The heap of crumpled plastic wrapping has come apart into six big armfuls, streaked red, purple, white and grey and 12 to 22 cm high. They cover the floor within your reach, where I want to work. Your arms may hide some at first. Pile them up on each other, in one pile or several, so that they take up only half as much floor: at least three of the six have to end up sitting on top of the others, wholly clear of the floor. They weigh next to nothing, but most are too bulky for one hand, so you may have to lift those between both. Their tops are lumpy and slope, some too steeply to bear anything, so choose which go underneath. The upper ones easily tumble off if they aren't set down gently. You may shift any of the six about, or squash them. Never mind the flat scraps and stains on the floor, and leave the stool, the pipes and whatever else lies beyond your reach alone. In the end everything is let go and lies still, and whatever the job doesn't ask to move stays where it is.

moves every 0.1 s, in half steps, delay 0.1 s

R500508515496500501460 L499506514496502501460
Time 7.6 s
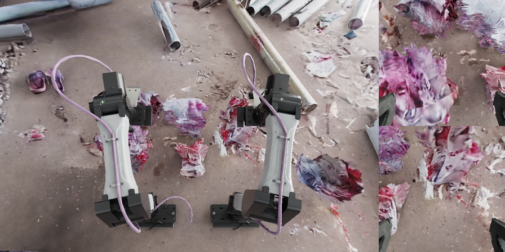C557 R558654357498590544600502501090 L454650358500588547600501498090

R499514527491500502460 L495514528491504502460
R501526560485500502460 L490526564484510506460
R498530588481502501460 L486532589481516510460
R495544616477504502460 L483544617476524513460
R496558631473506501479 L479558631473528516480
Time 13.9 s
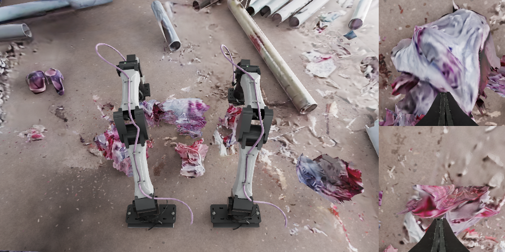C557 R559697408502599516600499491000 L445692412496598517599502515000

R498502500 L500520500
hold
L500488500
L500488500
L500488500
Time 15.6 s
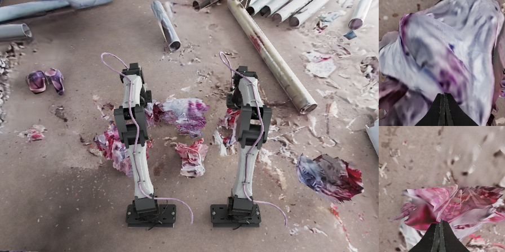C557 R559707408501599514600500491000 L445702411497599514599501515000

R499582504 L497600512
R499578498 L498606510494500500500
R498576485490498499500 L498590510494500500500
R496576468483498502500 L498582510494500500500
R495570455477498502500 L498580510492500500500
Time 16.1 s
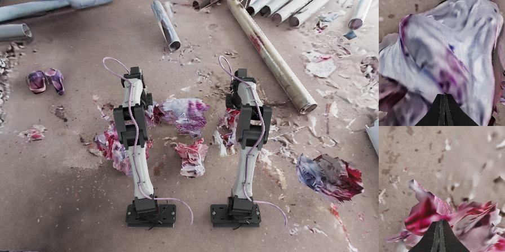C557 R559710416503596528600500491000 L445706411497599516599501515000

R494566449473498501500 L498576510492500500500
R494538443470498503500 L496550509492500500500
R494512443470498503500 L496522509492500500500
R494480443470498503500 L496492507492500500500
R494452451475498502500 L499464504492500500500
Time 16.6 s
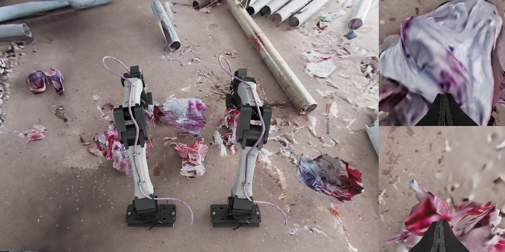C557 R559709413502597523600500491000 L445704413497598518599501515000

R496446466484498500500 L500466494490500499500
R497448479490498499500 L500482485486500499500
R497474479492498500500 L501520478480500499500
R497494481492498500500 L503544478478500499500
R498506483492498500500 L502552482480500497500
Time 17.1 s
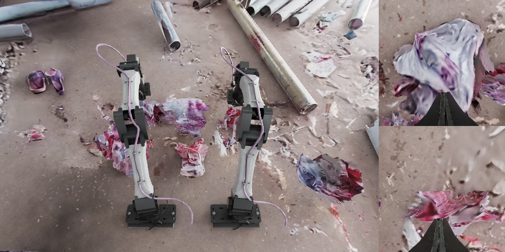C557 R559700410502598518600500491000 L445692414496598520599501515000

R499504489 L499548489484500498500
R498504491 L498544493488500499500
R499502496 L499542496488500499500
L499538498490500499500
L499524498494500500500
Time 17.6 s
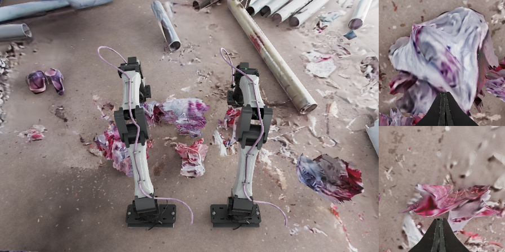C557 R559700409501599516600500491000 L445697413497599514599501515000

L498506500
L498492501
L500492502
L500492502
L500492502
L500492502
L500492502
L500492502
L500492502
L500494502
R493498504503498505500 L508490492503508503532
R484494506508498508500 L515488481505518503532
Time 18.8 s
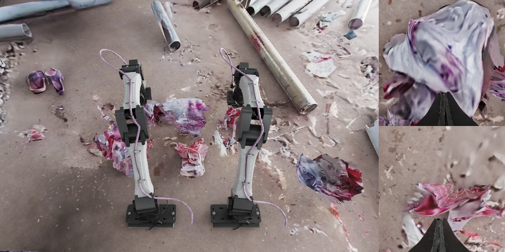C557 R558701408501599516600500492000 L445699412498599513599501515012

R465486516517494521500 L530480470515536506520
R449478522525490531500 L546466474529552507500
R430460534534484544500 L563462472548574514500
R416438547545482552500 L572464477562588518500
R405434557547478559500 L582474479568598523500
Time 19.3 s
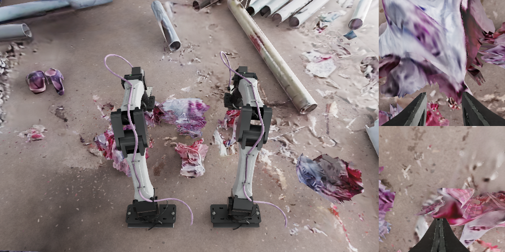C557 R550704410483596521598518498000 L453698397498597522599505485032

R398440561545474561500 L586476493574602527500
R394442560543470560500 L595470509580598528500
R392444553541468558500 L599462517580592526500
R398474544535470550500 L591476531575576521500
R408508539528472544500 L581494537568562515500
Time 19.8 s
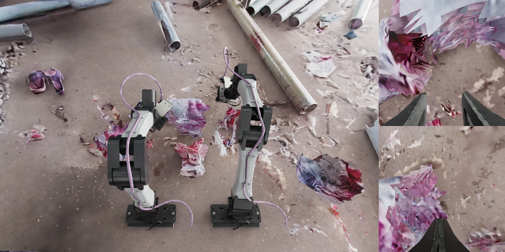C557 R532695420449578536586547519000 L471697388508583556574532441032

R431540528519480532500 L556520541551542509500
R453556523513488522500 L537532542536526505500
R471546517511494513500 L524522545527516501500
R481528518512496509500 L519526538518510501500
R487508517511498507500 L517520523513508499500
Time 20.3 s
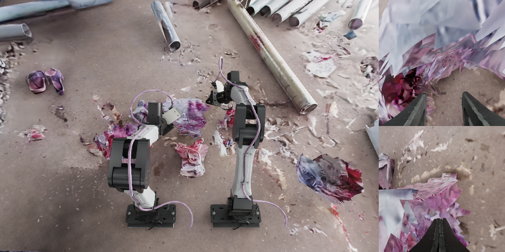C557 R523706422438571534579555528000 L476704392515571568562547438032

R490500514509500506500 L515512514509506498500
R492498508506500508500 L512508509505506497500
R493498504504500507500 L513510507502506499500
R493498502502500507500 L512512503
R493498502502500507500 L512514503
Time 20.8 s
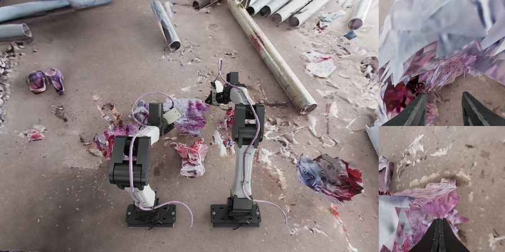C557 R522706424438569536578555530000 L477704393515569571562549439032

R496498501503500505500 L510512502
R496498501 L508510500
R498496501 L504504499
R500492502
R500494500
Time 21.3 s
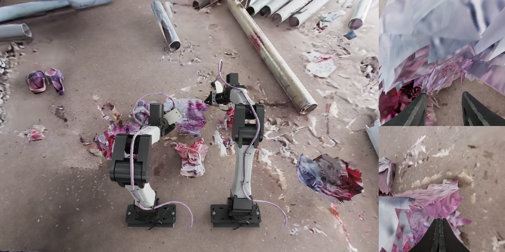C557 R522706424436567537577556530000 L478705394517569570560549437032

R500494500
R500496500
R500496500
R495494495 L506500501
R488494491500498500500 L511500505
R477494486 L519500513
R471486484 L524498520
R473478485 L520492526502494500500
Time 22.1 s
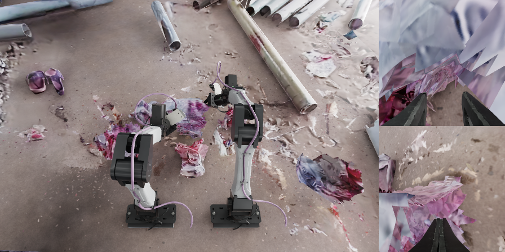C557 R519710421435568534576558529000 L482707393519570568558548434032

R478470490506502500500 L515482531504492499500
R486468499507502498500 L508480525506492500500
R489472501507500498500 L507480522505494497500
R490462498506498500500 L506466516505496497500
R491450496 L507454514505498497500
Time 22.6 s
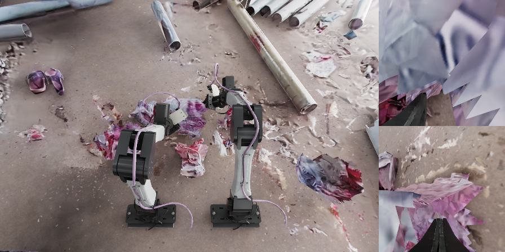C557 R517709420436568535577558529000 L483708395517571568559548435032

R492422490 L508424508507498498500
R492396483 L510396502507498498500
R493370478 L509364498509498496500
R495356478 L509348496511498497500
R494368474 L508362494509498496500
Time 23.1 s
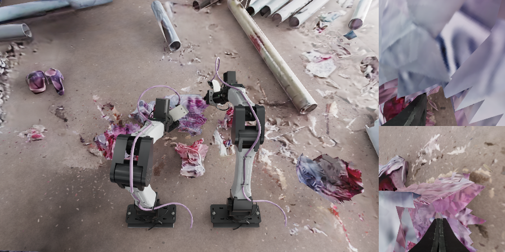C557 R517694420436567538577557531000 L483695394516571569559549436032

R495390470 L509386488505498497500
R496426468492498498500 L509416488
R495446470492498498500 L509434488
R497462472492498498500 L508448494
R496468476 L507454498505498495500
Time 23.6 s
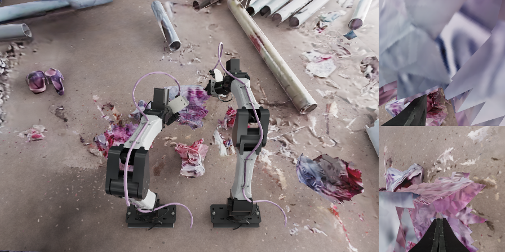C557 R517682418436567537577556530000 L484684392516572567559548435032

R494468482 L505454503509498496500
R495468486 L507452506512498495500
R495468488 L506450508512498495500
R495468488 L506448508514498495500
R494472490 L506452510514498495500
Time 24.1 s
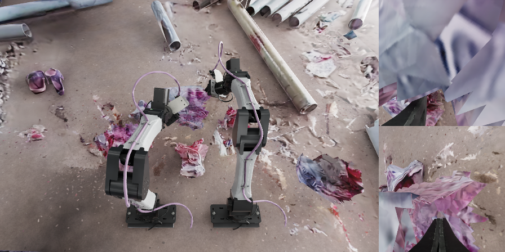C557 R518681417436568536577557529000 L484683391516572567560547435032

R494478492 L506464510511500497500
R494490492 L506480508507500498500
R494502492 L506492508
R492508492 L505496505
R492508492 L505496505
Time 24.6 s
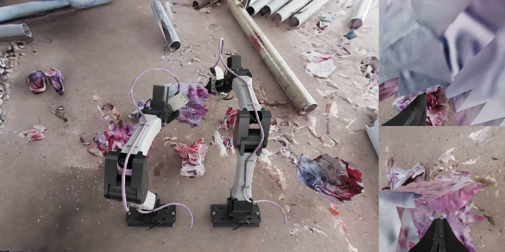C557 R518677417437568538578555530000 L484678392515570570561549438032

R493506494 L505498505
R493506494 L505496505
R493506496 L505496505
R493506496 L505498505
R493506496 L505498505
R493506496 L505498505
R493506496 L505498503
R495506497 L505498503
R495506497 L505498503
R495504497 L505498503
R495506497 L505498503
R495504497 L505498503
R495506497 L503498503
R495504497 L503498503
R495506497 L503498503
R506500493 L516494502
R515496491 L529490501
R543488486499502504500 L554480499502506499500
R567480478499504506500 L575472496502508499500
R597474467500508508500 L601472492504512501500
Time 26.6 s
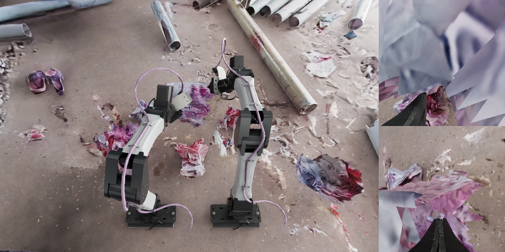C557 R524678417439568540579554529000 L490676392516568571559551437032

R614466457503510511500 L614478488503512503500
R623464453507508512500 L624490484501512504500
R625466455510506511500 L626498484501510504500
R620474456510504511500 L624506484500508506500
R616480455507502512500 L619512485499506506500
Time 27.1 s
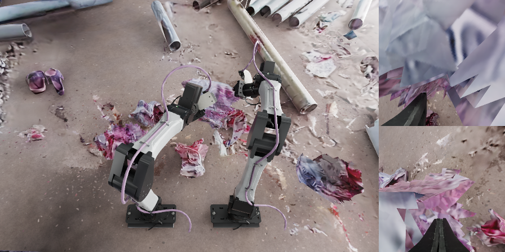C557 R554676411442565549580556521000 L517671390522565573550557434032

R605486458507502512500 L609516486499504506500
R594490462505500512500 L600518488499502504500
R572506469500496515500 L578524493
R557520471496494516500 L563528495499498504500
R536528472492494516500 L541530500
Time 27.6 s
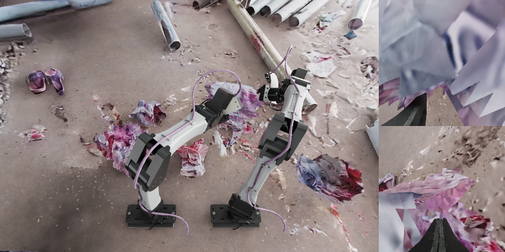C557 R576675407444561556581553522000 L540674386525565571544558431032

R525528473492496515500 L528528503
R514526477493498513500 L519528507
R509528480493498513500 L514528512504496501500
R503532480492498515500 L507530512
R498538483490498514500 L503532511
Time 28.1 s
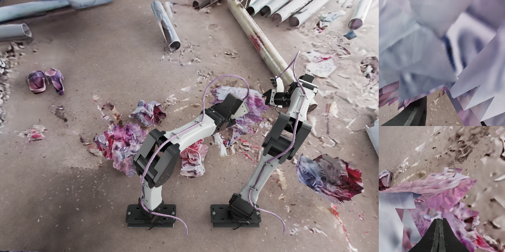C557 R581678406443561556581553524000 L545679385524566571544558431032

R496536483488500516500 L498528508
R498528485488500516500 L496520507
R503522486488500514500 L491514504
R509520488488502514500 L485512502
R517516490488502514500 L478510499
